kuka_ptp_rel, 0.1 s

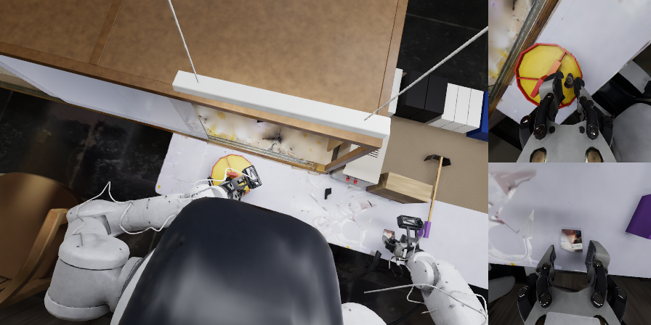R joints -22 11 -24 -96 -9 -6 16, 219 -555 10, 34 3 -94, 10 -99 0, 59. L joints 74 -57 -30 -127 74 16 -73, 254 33 84, 36 -32 -88, -76 -64 -9, 18. Camera 183 0 1027, 17 4 -98, 25 -97 0

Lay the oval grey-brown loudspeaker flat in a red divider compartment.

R: GRIP(59.2)
L: PTP_REL {A1 0.01, A2 -0.02, A3 -0.04, A4 0.22, A5 -0.07, A6 -0.09, A7 0.08}
L: GRIP(0.0)
